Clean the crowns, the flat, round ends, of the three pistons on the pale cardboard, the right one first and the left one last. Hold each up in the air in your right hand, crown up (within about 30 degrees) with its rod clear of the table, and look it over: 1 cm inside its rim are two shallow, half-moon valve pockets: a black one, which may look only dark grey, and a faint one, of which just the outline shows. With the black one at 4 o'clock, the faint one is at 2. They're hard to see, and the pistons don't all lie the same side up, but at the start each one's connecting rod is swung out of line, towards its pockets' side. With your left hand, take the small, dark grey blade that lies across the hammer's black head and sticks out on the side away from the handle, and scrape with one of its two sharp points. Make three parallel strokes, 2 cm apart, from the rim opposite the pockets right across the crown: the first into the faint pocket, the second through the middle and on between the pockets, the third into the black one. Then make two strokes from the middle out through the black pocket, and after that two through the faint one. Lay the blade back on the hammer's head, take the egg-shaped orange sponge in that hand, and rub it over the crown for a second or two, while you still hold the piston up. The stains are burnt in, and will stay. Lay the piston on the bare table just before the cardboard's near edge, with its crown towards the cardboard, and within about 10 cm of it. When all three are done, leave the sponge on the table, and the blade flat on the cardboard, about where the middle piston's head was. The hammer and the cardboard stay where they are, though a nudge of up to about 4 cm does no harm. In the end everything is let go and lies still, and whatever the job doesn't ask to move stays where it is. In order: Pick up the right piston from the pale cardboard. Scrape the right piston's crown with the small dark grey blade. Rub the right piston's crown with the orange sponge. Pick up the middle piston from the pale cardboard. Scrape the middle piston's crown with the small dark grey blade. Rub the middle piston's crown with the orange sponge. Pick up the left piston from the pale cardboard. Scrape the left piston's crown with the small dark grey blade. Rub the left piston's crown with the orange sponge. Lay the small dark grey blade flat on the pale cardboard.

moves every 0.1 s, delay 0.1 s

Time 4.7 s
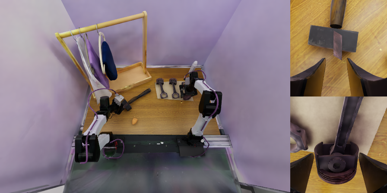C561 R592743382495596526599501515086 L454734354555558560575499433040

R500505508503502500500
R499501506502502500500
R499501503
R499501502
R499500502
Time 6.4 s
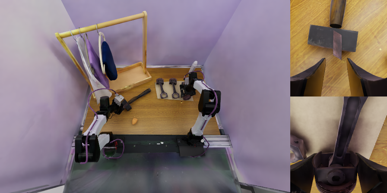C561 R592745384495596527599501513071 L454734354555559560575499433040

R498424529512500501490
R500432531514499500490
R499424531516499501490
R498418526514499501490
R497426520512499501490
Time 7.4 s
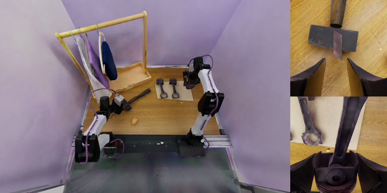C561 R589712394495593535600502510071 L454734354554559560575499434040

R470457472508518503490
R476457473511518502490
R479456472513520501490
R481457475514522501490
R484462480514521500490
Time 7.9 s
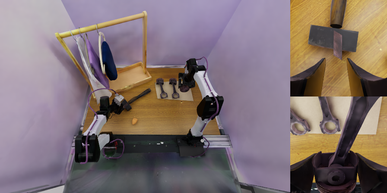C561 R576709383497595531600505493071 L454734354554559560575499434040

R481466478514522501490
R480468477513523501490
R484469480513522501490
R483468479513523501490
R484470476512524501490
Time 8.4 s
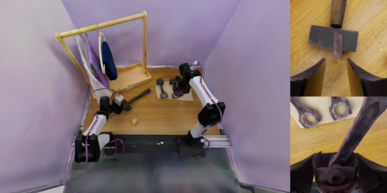C561 R565706372502594533596507472071 L454733354554559560575499434040

R488473477511523500490
R486474473510523500490
R486475472510525500490
R490477475509524499490
R490477472509524499490
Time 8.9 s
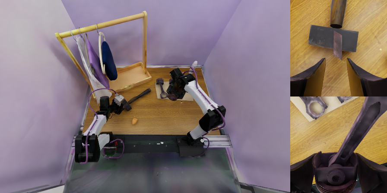C561 R553705362508594533587510452071 L454733354554559560575499434040

R491478471508525499490
R495479473508524499490
R493482470508524499490
R493485470508525499490
R500485476507521498490
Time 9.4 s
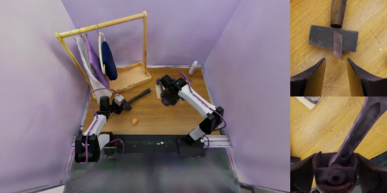C561 R541704351513594531573512433071 L454733354554559560575499434040

R503498479505518498490
R507510484504516498490
R511511488504512497490
R508515492504507498490
R505517498505504500490
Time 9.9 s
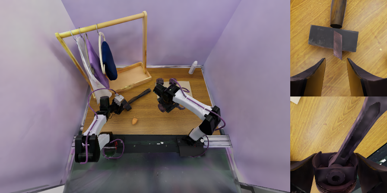C561 R536712342518595526560510421071 L454733354554559560575499434040

R505525500504502500490
R505514500504500500490
R501514499502499501490
R496517498500498503490
R495527494497498503490
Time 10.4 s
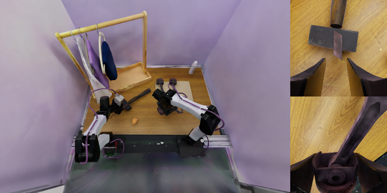C561 R535724341518595525558510419071 L454733354554559560575499434040

R494533491493497503490
R492531491491497503490
R491526492491497504490
R494517494493497504490
R497512495493496503490
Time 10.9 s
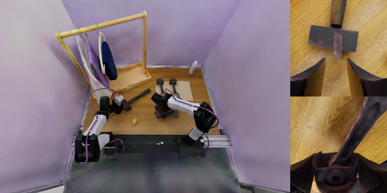C561 R531738338512598516557506418071 L454733354554559560575499434040

R501509496494496502490
R503508496494496501490
R505507496494497501490
R505507494493497501490
R506508494493498501490
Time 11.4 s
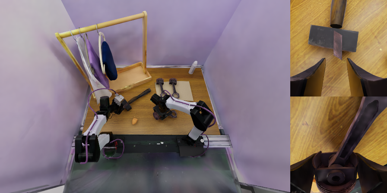C561 R528742337508599512559506419071 L454733354554559560575499434040

R506508494493498501490
R507508494493497501490
R507506494493497500490
R508505494494498500490
R508503495494498499490
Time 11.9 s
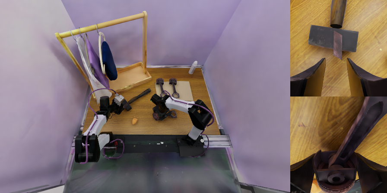C561 R527745337505599509559504420071 L454733354554559560575499434040

R509501495495498499490
R509500495495498499490
R509500495496498499490
R509499495496499499490
R509499496496499498490
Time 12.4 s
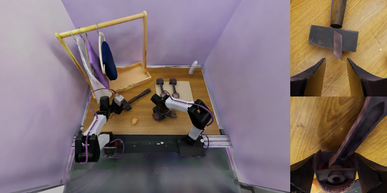C561 R527746337504600508560504420071 L454733354554559560575499434040

R509500496497499498490
R507499496498499498490
R506499496
R503498497
R501497499
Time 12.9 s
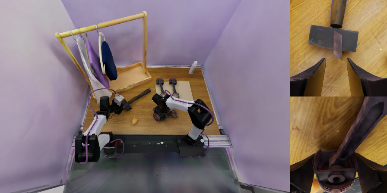C561 R529746336504600504561501421071 L454733354554559560575499434040

R500497501
R499497502
R499497503
R498497503
R498497503
R498497503
R499498504
R499498504
R499498503501501500515
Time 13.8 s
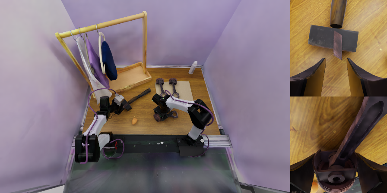C561 R529746335505600503561500421071 L454733354554559560575499434040

R498498503501500500515
R498498503501500500515
R497499503
R498501501
R498501501
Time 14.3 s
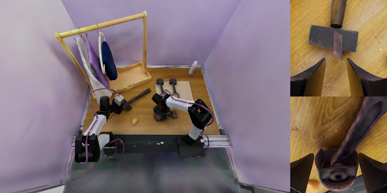C561 R530745336506600504561500421085 L454733354554559560575499434040

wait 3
R499492499
R499483499
R499471499498500503500
R500462499497500505500
R504467498492500510500
R507475498487500514500
R509484496483498517500
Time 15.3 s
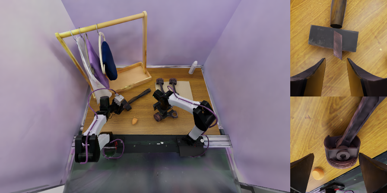C561 R529735338499600504559504419085 L454733354554559560575499434040

R507486495482496519500
R502485494483494522500
R499483495483493524500
R497486493485493522500
R496489493486493519500
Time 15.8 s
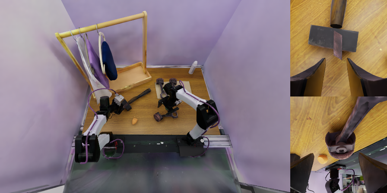C561 R535730341479597488555502417085 L454733354554558560575499434040

R494495490492483515500
R493498490498473513500
R493500491507456515500
R494501492514443517500
R495502492518432519500
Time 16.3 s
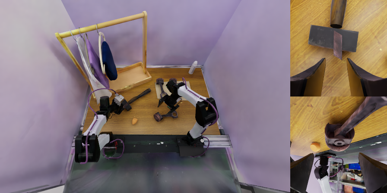C561 R535727341469593481572511432085 L454733354554558560575499434040

R495503491520426520500
R495503491521422521500
R496504491522421521500
R497504492522420521500
R496505493522420521500
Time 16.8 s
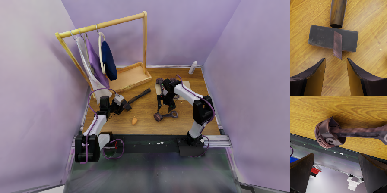C561 R535726340468593479593535512085 L454733354554558560575499434040

R496504494523420521500
R495504495523420522500
R495503496523420522500
R495501496524420523500
R495500495524420523500
